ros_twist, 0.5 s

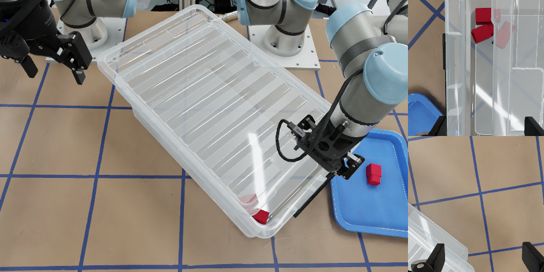R 500 -239 366, 5 1 -100, -16 -99 -2, 87. L 590 293 201, 0 0 -100, -75 -66 0, 87. Camera 873 0 805, -50 6 -87, 2 100 6

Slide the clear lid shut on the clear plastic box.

right_twist: {linear: {x: -0.037, y: 0.010, z: -0.026}, angular: {x: 0.15, y: 0.03, z: -0.04}}
right_gripper: {position: 0.087}
left_twist: {linear: {x: 0.014, y: 0.010, z: -0.022}, angular: {x: 0.00, y: 0.00, z: 0.00}}
left_gripper: {position: 0.087}
